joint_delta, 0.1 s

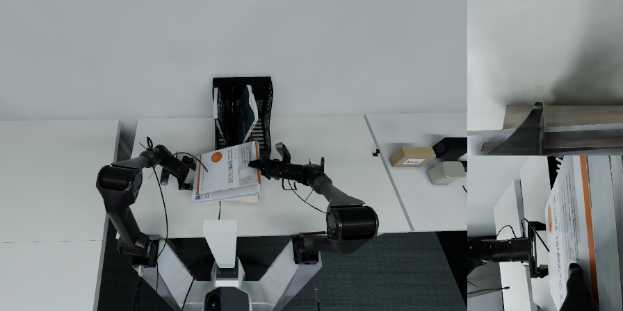R joints 4 79 -31 87 49 -44, 274 -113 161, 40 78 -48, -9 -49 -87, 37. L joints -9 107 -54 -42 47 -66, 287 135 30, -5 -47 -88, 100 -7 -2, 87. Camera -157 -16 976, 51 -2 -86, -2 -100 1

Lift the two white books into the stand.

R521443425397526665463 L505487495505527506495
